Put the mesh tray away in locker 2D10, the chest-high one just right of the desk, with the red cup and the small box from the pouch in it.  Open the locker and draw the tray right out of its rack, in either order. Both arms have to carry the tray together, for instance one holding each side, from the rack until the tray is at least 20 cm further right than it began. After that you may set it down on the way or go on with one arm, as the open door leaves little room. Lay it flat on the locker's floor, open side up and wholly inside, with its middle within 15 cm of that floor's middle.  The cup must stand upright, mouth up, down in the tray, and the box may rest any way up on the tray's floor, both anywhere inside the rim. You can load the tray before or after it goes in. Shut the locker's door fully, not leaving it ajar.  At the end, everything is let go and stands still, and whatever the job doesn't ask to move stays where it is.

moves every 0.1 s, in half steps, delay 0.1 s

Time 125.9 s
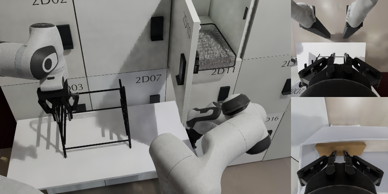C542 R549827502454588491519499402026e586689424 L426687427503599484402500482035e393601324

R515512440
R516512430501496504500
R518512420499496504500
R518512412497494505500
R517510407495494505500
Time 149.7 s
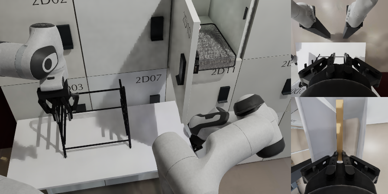C542 R549822489453588490586548518013e593682416 L426687427503599484402500482035e393601324

R503510505503496495490
R503510505503496495490
R503510505503496495490
R503508505503496495490
R501508502503496495490
R501506502503496497490
R501506502503496497490
R501506502503496497490
R501506502
R501506502
R501506502
R501506502
R506496501
R509488498
R518466494
R525442490
R537414485
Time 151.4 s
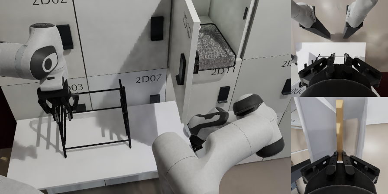C542 R549823489454588490586547518013e593682417 L426687427503599484402500482035e393601324

R546388481502498499490
R563360481504506501490
R573344479503512505490
R582338478502518509490e536392398
R583338476501522511490e531398394
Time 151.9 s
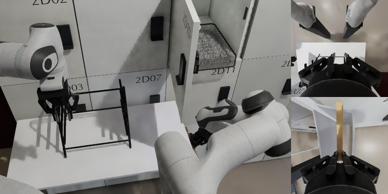C542 R560807491454589495587546516013e597672409 L426687427503599484402500482035e393601324

R576340476501524513490
R566342477500526515490
R547340479500526515490
R534336482500528515490
R517332482500532515490
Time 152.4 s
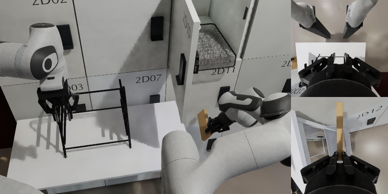C542 R578780494448585508585552501013e602659392 L426687427503599484402500482035e393601324

R505330481498534514490e484408407
R495330478496536516490e479410406
R487330478496538516490
R485334478498538518490
R485340478496538516490
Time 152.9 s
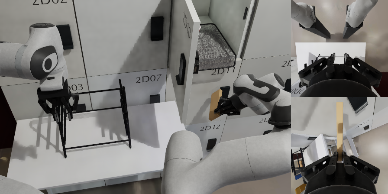C542 R584748498444579525578560484013e601648376 L426687427503599484402500482035e393601324

R485346478496538516490
R485350480495538513490e451418424
R484354482495540513490
R484356483497540514490
R482360489496540516490
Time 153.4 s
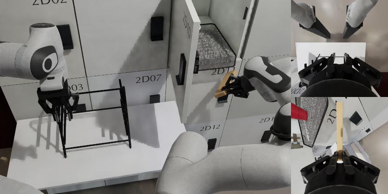C542 R588715501445572543564569467013e596638363 L426687427503599484402500482035e393601324

R482366491497540514490
R463382517495540513490
R444396543495538511490
R425442561494530509490
R417486568490522506490
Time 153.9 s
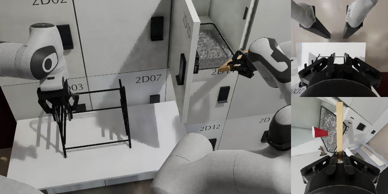C542 R588685506450563560546577457013e590631356 L426687427503599484402500482035e393601324

R416516570489516503490
R434528549489510501490
R441532545489510501490
R453530538490510499490
R458528537490510499490
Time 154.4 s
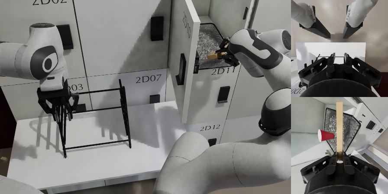C542 R576681519453561564540579453013e588626365 L426687427503599484402500482035e393601324

R461526533490508499490
R463526530490506499490e476472546
R471524524490506498490
R477522519490506498490
R480522515491506496490
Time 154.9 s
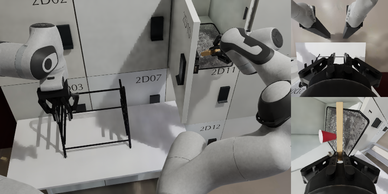C542 R571682526454560565537580452013e588626371 L426687427503599484402500482035e393601324

R480522514491506496490
R480522514491504496490
R478522513491504496490
R481522510489504495490
R484522504489504495490
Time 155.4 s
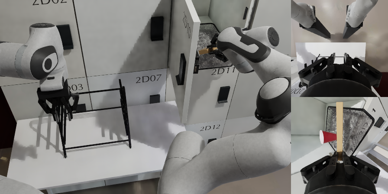C542 R569682528454560566536580452013e588626373 L426687427503599484402500482035e393601324

R487522501489504495490
R490522498491504496490
R491522496491504496490
R491524496491504496490
R489524495491504496490
R489522495491504496490
R487522495491502496490
R487522495491502496490
R487522495491502496490
R487522495491502496490
R487522495491502496490
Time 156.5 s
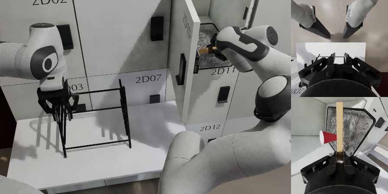C542 R569682530455560566535580451013e587625374 L426687427503599484402500482035e393601324

R487522495491502496490
R489518495493502494490
R493514494495502495490
R496510493
R498510493
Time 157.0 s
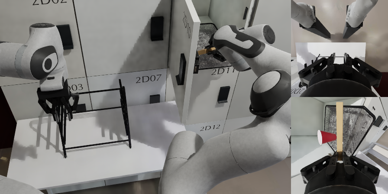C542 R568683530456563564536578449013e585623376 L426687427503599484402500482035e393601324

R498510493
R498508493
R496508493
R496506493
R495506495
R495506495
R495506495
R495506495
R484520513
R475532533
R466542551
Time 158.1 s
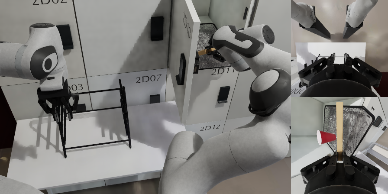C542 R567685530457563564536578448013e584622378 L426687427503599484402500482035e393601324

R461544564
R468540560
R480536553
R494532533
R503532519
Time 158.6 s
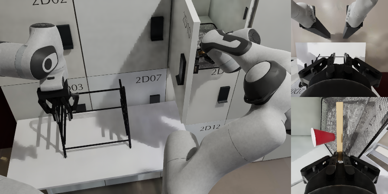C542 R560694539457564564536577448013e584624388 L426687427503599484402500482035e393601324

R506520510
R504512507
R500504508501498502528
R498500508501496502528
R496500507501496502528
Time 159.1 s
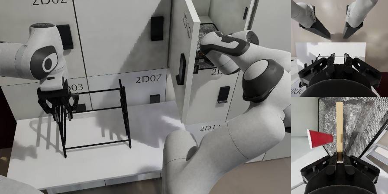C542 R561697540458565564536576446017e584625390 L426687427503599484402500482035e393601324

R496500507501496502519
R496502507501496502508
R494502507
R494502507
R494502507
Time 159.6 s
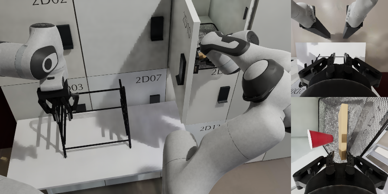C542 R561697540458564564536576447041e584625390 L426687427503599484402500482035e393601324

R494502507
R496502507
R496502507
R497502505
R506492493
R516480479
R522470469
R528460455
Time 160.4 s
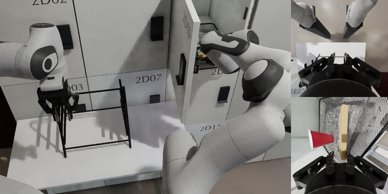C542 R562695540458564564536577447041e584625390 L426687427503599484402500482035e393601324

R530460446500504508500
R530464438497512512500
R527476435495524519490
R521488435492530525490
R511498449494524517490
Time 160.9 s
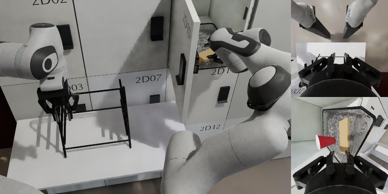C542 R569687534459561568527579445036e585623381 L426687427503599484402500482035e393601324

R507502454494526517492
R506502458494526515493
R508500461492526515493
R506502467494520509500
R506504467494518507494
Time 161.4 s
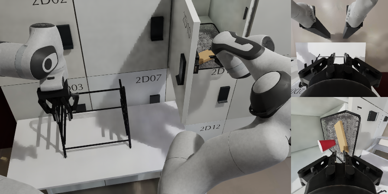C542 R572686529463558573508580441023e584622374 L426687427503599484402500482035e393601324

R506504468494518507494
R506502468494518509494
R508502467492518508500
R508502467492518508500
R505502470493514504500
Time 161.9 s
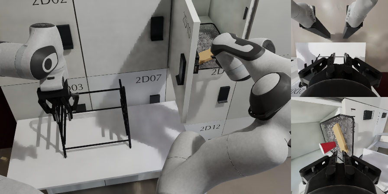C542 R574685526466557575497579439017e583621371 L426687427503599484402500482035e393601324

R502504476495510503500
R499506479496506501500
R498506483496504499500
R498506483
R498504485
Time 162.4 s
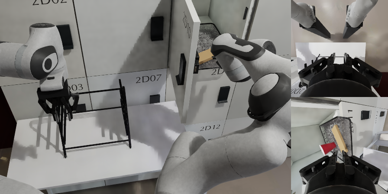C542 R575685525467557576493578438017e582620370 L426687427503599484402500482035e393601324

R498504485
R498504485
R498504485
R498504485
R498504485
R499504487
R500502494
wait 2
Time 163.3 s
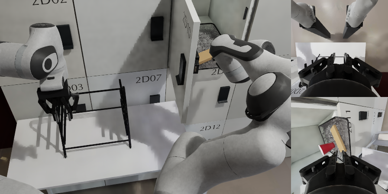C542 R575686523469558575493577437017e580618369 L426687427503599484402500482035e393601324

hold
hold
R500504498498508514500
R501508494497514528500
R500512492496520540500
R501514490497520545500
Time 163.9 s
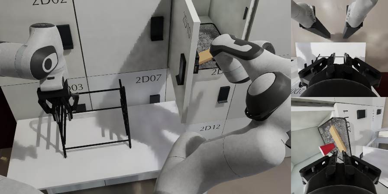C542 R575687522469558576484575436017e580618369 L426687427503599484402500482035e393601324

R498514491500520549494
R498512493501520552494
R495510495505520555492
R493508496506520557500
R493508496506518557500
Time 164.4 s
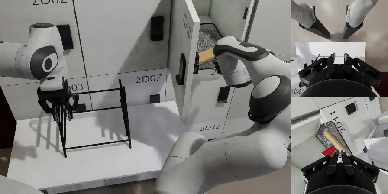C542 R576690520468554578455564437010e583621367 L426687427503599484402500482035e393601324

R491508496508518560500
R492508498508520560495
R492506498508520558495
R490508498506520557494
R490508498506520557500
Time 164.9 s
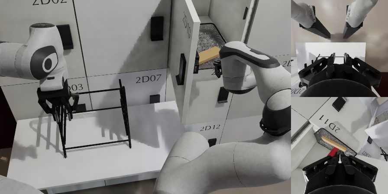C542 R577693518466545582429545446004e589629364 L426687427503599484402500482035e393601324

R490512498506520557500
R490516499506520557500
R489532503509518556500
R488546507509516554500
R486558513510516550490
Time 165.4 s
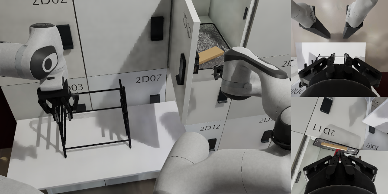C542 R578698516468538587412520458003e596639361 L426687427503599484402500482035e393601324

R482568520509514548497
R477550525509508537497
R475530527510504527500
R477510535510500517500
R480502545510498511500
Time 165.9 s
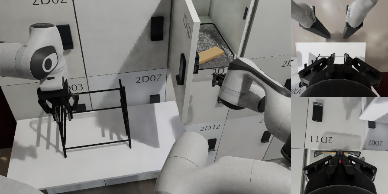C542 R578707516468532589406502466001e603655360 L426687427503599484402500482035e393601324

R481502551509498506499
R483502560509498506499
R484502564509498506499
R483504566508498508499
R485506566508498508499
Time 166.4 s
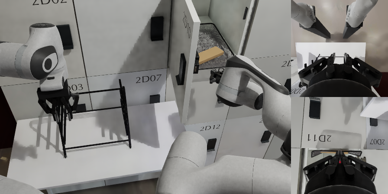C542 R576706521468531590406502466001e604657364 L426687427503599484402500482035e393601324

R487510567506498508499
R489514569506500510499
R489516569506500510499
R488516571506500510499
R486518571506500510499
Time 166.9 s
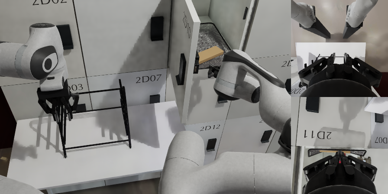C542 R575704528468530590406503466001e604657372 L426687427503599484402500482035e393601324

R484520570506498510499
R485522566504498509499
R487524559504498509499
R488526547504498509499
R489528543504498509499
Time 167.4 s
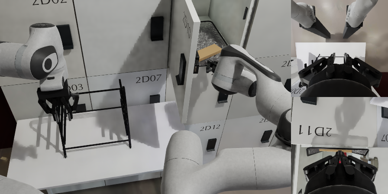C542 R574703535468530590406503466001e604658379 L426687427503599484402500482035e393601324

R488526540504498509499
R488526540504498509499
R487524544504498509499
R485526542504498509499
R487526536504498509499
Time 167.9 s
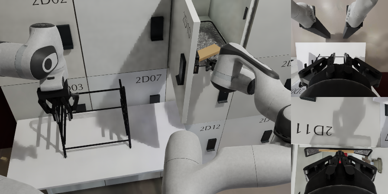C542 R574703539468529590406503466001e604658382 L426687427503599484402500482035e393601324

R488528530504498509499
R489528526502498509499
R490528524502498509499
R488528524504498509499
R488528524504498509499
R488528524504498509499
R488528524504498509499
R488528524502498509499
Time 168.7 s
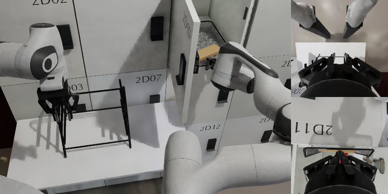C542 R574703540468529590406503466001e603658384 L426687427503599484402500482035e393601324

R488526522502498509499
R489520518502498507499
R491520510
R490520508
R490520506
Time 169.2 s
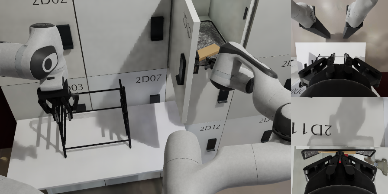C542 R573704542468528590406501466001e603660385 L426687427503599484402500482035e393601324

R490520506
R490520506
R490520506
R490520506
R490520506
R490520506
R491520504
R491520504
R491500502
R492478498
R495470480
R497462462
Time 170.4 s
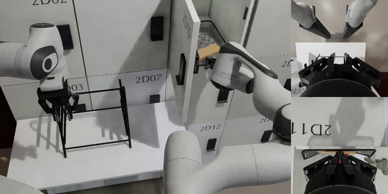C542 R573704543468528591406501466001e604661385 L426687427503599484402500482035e393601324

R503472439
R502486420
R497498421
R491514430496496501499
R485522445496494501499
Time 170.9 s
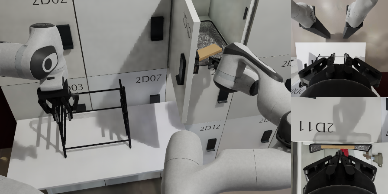C542 R576700536469526591405500467001e604660378 L426687427503599484402500482035e393601324

R482526456498494500499
R481528468498494500499
R483528477
R484524482
R485522486
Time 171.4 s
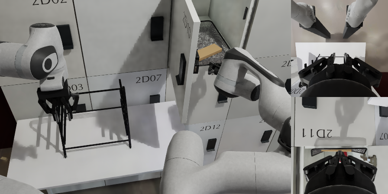C542 R576704532468528591406499467001e605660375 L426687427503599484402500482035e393601324

R486522488
R486520490504496499499
R484514492504496499499
R484508492504496499499
R485504494504496499499
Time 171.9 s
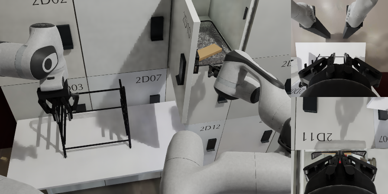C542 R576707531468529590406499467001e605662374 L426687427503599484402500482035e393601324

R485502492504496499499
R485502492504496499499
R485502492504496499499
R485502492504496499499
R485502492504496499499
R485502492504496499499
R487502493
R493500494
R500500494
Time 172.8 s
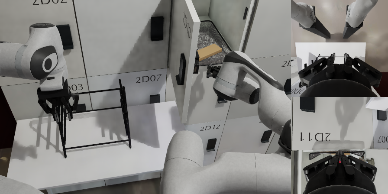C542 R574708531467527590406499465001e605663374 L426687427503599484402500482035e393601324

R503500495
R505500495
R505500495
R505498495
R506498493
R506500493
R506498493
R503498495
R503498495
R503500495
R503498495
R503498495
R503498495
R501496504
R498494516
R496492526
R495490538
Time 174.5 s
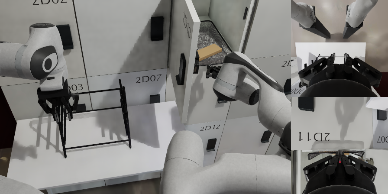C542 R573708531466526590406500465001e606665374 L426687427503599484402500482035e393601324

R494488546
R499486553
R502484556
R504484559
R505486555
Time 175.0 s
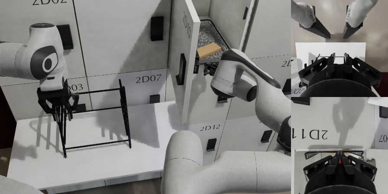C542 R571706536465526590407501464001e605665379 L426687427503599484402500482035e393601324

R505486553
R507488547
R508490543496504501499
R508490541496504501499
R507488539496504501499
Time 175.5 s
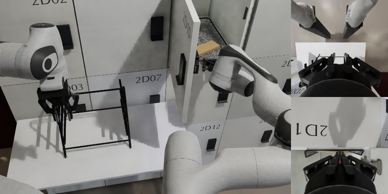C542 R570705541465525590407502463001e605665384 L426687427503599484402500482035e393601324

R507488537495504503499
R506486534493504502499
R506488534493504502499
R505490536494504500499
R505490536494504500499
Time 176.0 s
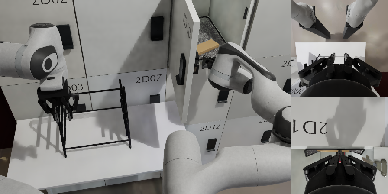C542 R570704545465525590407501464001e604665387 L426687427503599484402500482035e393601324

R502492540494504500499
R503494538494504500499
R504494534494504500499
R505496528494504500499
R507494520494504500499
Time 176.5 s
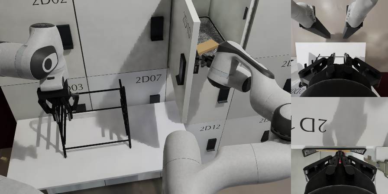C542 R569704547465524590407502464001e604665390 L426687427503599484402500482035e393601324

R510494517494504500499
R510494517494504500499
R510492517494504500499
R510492517494504500499
R510492517494504500499
R510492517494504500499
R510492517494504500499
R507494514494504500499
R504494509494502499499
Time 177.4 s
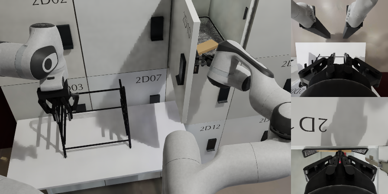C542 R570703549466524591406500465001e603665391 L426687427503599484402500482035e393601324

R501496502495500497499
hold
R501500496
R501500496
hold
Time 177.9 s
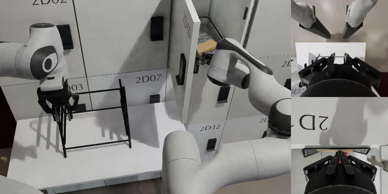C542 R570703550466526591406500465001e602663393 L426687427503599484402500482035e393601324

hold
hold
hold
hold
hold
hold
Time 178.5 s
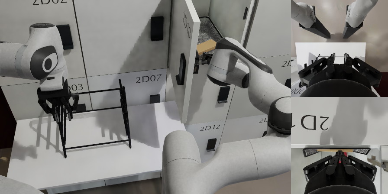C542 R570703550467527590406501465001e602661393 L426687427503599484402500482035e393601324

hold
hold
hold
hold
hold
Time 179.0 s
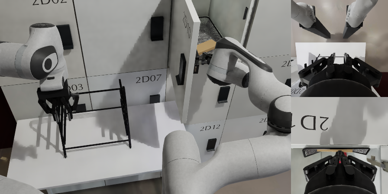C542 R570703550466528590406500465001e602660392 L426687427503599484402500482035e393601324

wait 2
R502498486
R503496472
R506494458
R507492448
R504490452
R499494454
R495500462
R493500469
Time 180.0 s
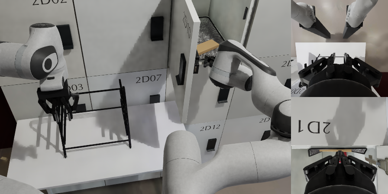C542 R572703545467528590406500466001e603660388 L426687427503599484402500482035e393601324

R493504478
R496506484
R497506487
R496508493
R495508497
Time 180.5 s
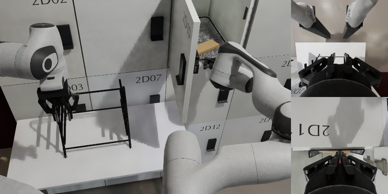C542 R572705543466529590406499465001e603660386 L426687427503599484402500482035e393601324

R494504499
R494502499
R494500499
R494500499
R494500499
R494500499
R496500499
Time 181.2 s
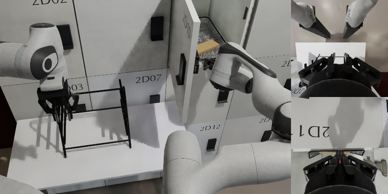C542 R572706543466529590406499465001e603660386 L426687427503599484402500482035e393601324

hold
R500496500
R502492500
R502492499
R504492499
